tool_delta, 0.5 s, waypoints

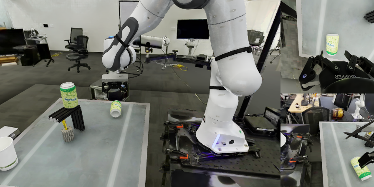R -144 464 822, 0 100 0, -100 0 -9, 88. Camera 573, 1 47 88, 100 -1 0

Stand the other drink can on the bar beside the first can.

R500502579500500500500
